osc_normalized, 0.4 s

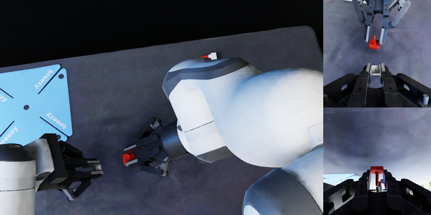R 429 -8 53, 2 77 -63, -100 2 0, 23. L 411 84 61, 12 -69 -71, -98 -18 0, 16. Camera 144 -26 1000, 38 -6 -92, -15 -99 0

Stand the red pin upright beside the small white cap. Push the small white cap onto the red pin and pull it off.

[-0.044, 0.120, -0.042, -0.011, -0.009, 0.028, 1.00, 0.000, -0.001, 0.001, 0.000, 0.000, 0.000, 0.99]
